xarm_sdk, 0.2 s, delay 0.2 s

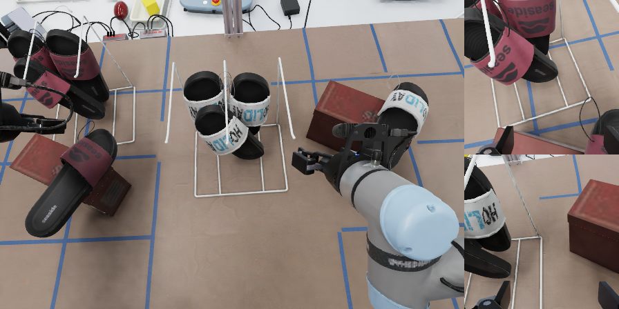R 441 -178 213, 66 13 -74, 1 -98 -17, 89. L 534 420 251, 53 -2 -85, -19 -98 -9, 89. Camera 175 -19 797, 42 4 -91, -3 -100 -6
right.set_servo_cartesian([440.7, -177.8, 213.5, -166.7, -40.9, -8.4])
right.set_gripper_position(849)
left.set_servo_cartesian([533.9, 420.2, 251.4, -173.7, -31.2, -14.5])
left.set_gripper_position(843)

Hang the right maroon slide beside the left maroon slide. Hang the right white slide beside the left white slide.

right.set_servo_cartesian([454.0, -210.8, 219.8, -172.5, -36.6, 1.9])
right.set_gripper_position(850)
left.set_servo_cartesian([525.8, 408.3, 250.8, -177.0, -26.7, -4.2])
left.set_gripper_position(849)
